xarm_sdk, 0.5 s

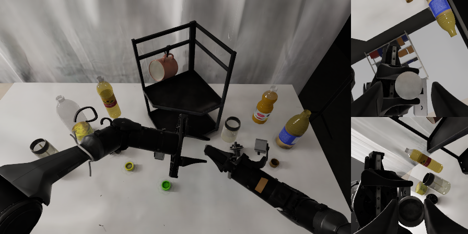R 266 -71 233, 62 79 -5, 40 -36 -84, 29. L 268 -46 237, 2 -94 -34, 88 -14 45, 55. Camera 2 1 717, 62 5 -79, 5 -100 -3
right.set_servo_cartesian([266.3, -71.1, 233.0, -93.2, -32.2, -36.4])
right.set_gripper_position(243)
left.set_servo_cartesian([268.0, -46.2, 236.7, 126.7, 55.8, 33.0])
left.set_gripper_position(469)

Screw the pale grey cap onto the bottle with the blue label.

right.set_servo_cartesian([266.4, -71.2, 232.9, -93.2, -32.2, -36.4])
right.set_gripper_position(203)
left.set_servo_cartesian([270.8, -56.2, 232.3, 126.1, 54.8, 32.9])
left.set_gripper_position(467)
